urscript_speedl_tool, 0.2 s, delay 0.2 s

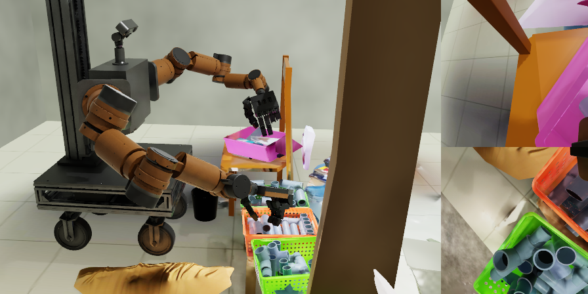R 169 828 1454, -17 98 -13, -98 -17 5, 49, tips -94 -74 149, -103 -124 152, -78 -141 151, -37 -90 43, -19 -109 35. L 215 678 2135, 3 93 37, 70 24 -67, 63, tips -96 71 151, -112 137 155, -87 154 152, -37 90 43, -18 109 35. Camera 973, 0 34 94, 100 0 0

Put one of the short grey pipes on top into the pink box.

speedl(in_tool([0.002, 0.000, 0.001, 0.00, 0.00, 0.00]), a=5) # right
rq_move(174) # right
set_thumb([0.000, 0.000, 0.000]) # right
set_index([0.000, 0.000, 0.000]) # right
set_middle([0.000, 0.000, 0.000]) # right
set_ring([0.000, 0.000, 0.000]) # right
set_little([0.000, 0.000, 0.000]) # right
speedl(in_tool([0.007, -0.007, -0.024, 0.00, 0.00, 0.00]), a=5) # left
rq_move(151) # left
set_thumb([0.000, 0.000, 0.000]) # left
set_index([0.000, 0.000, 0.000]) # left
set_middle([0.000, 0.000, 0.000]) # left
set_ring([0.000, 0.000, 0.000]) # left
set_little([0.000, 0.000, 0.000]) # left
